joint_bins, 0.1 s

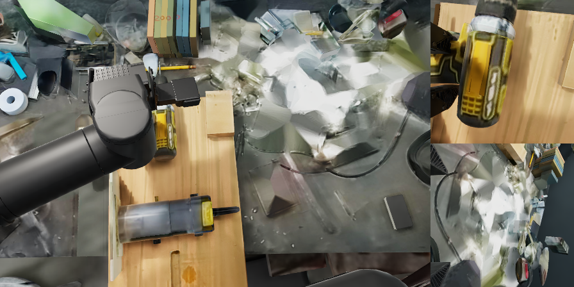R joints 51 -14 -58 -138 -22 38 57, 257 -440 182, 73 31 -62, 37 -93 -2, 108. L joints -67 30 -89 -102 -26 77 -89, 436 141 79, -3 9 -99, -100 -7 3, 42. Camera 168 25 824, 29 -6 -96, -20 -98 0

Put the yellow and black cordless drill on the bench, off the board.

128 128 128 128 128 128 128 255 128 128 128 128 128 128 128 28
